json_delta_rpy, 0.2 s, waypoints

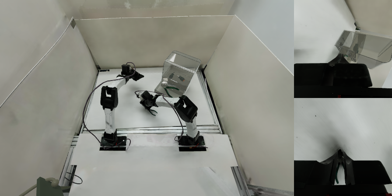R 289 48 22, 32 40 -86, 78 -63 0, 15. L 555 82 151, 61 -63 -47, 25 -41 88, 0. Camera -182 20 954, 52 2 -85, 0 -100 -2

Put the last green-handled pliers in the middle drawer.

{"right": {"position": {"x": -2.3, "y": -3.9, "z": 71.2}, "rotation": {"roll": -1.0, "pitch": 0.3, "yaw": 0.0}, "grip": 0.00}, "left": {"position": {"x": 0.2, "y": -0.1, "z": 0.2}}}
